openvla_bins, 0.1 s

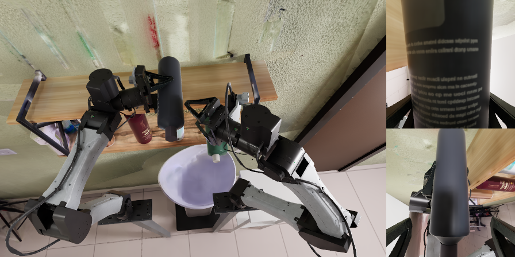R 7 -37 555, -77 -42 48, 27 47 84, 97. L -72 -122 630, 93 -29 22, 3 -53 -85, 71. Camera 884, -2 -51 -86

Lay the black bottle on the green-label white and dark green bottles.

126 126 130 126 130 133 254 128 128 128 128 128 128 82
